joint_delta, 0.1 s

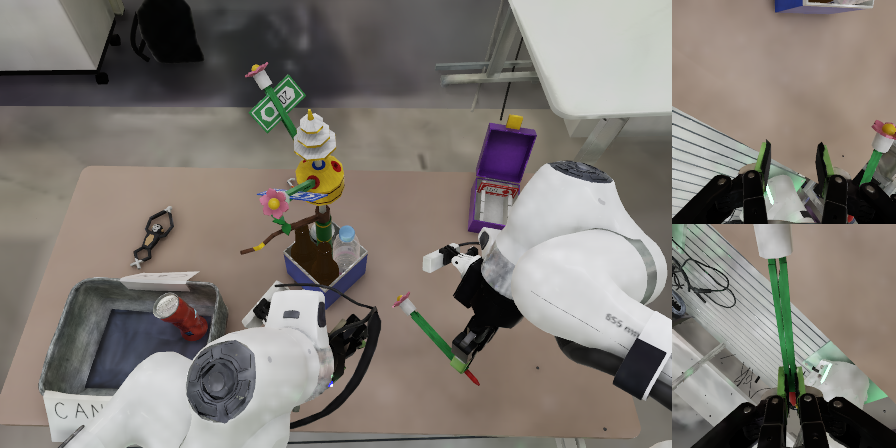R joints 38 -37 -12 -146 17 97 -14, 224 -205 212, -38 25 -89, 58 -69 -44, 10. L joints -14 -40 -47 -147 -38 142 -75, 240 -33 211, 32 -37 -87, 58 -65 49, 46. Camera 28 -5 952, 51 -2 -86, -2 -100 0

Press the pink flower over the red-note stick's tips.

R533518478474548537420491 L500500500500500500500499
